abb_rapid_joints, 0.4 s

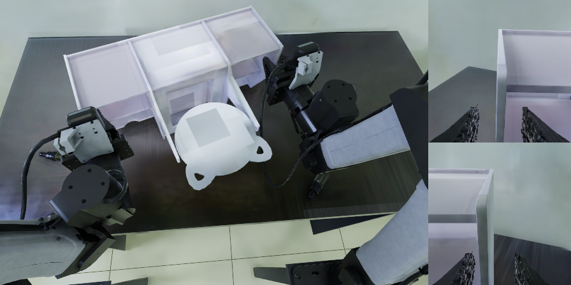R joints 8 110 32 80 -12 1, 450 -186 159, 94 33 3, 33 -95 0, 33. L joints -44 92 14 79 -65 2, 312 189 167, 94 34 -1, 34 -94 0, 35. Camera 54 -1 567, 44 -8 -90, -8 -100 5
T_ROB_R: MoveAbsJ [7.9,109.6,31.8,80.4,-11.7,1.3], vmax, fine, tool0;
T_ROB_R: g_MoveTo 33.0;
T_ROB_L: MoveAbsJ [-44.4,91.8,14.3,79.2,-64.9,1.9], vmax, fine, tool0;
T_ROB_L: g_MoveTo 35.4;

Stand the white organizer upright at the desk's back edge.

T_ROB_R: g_MoveTo 17.1;
T_ROB_L: g_MoveTo 19.4;
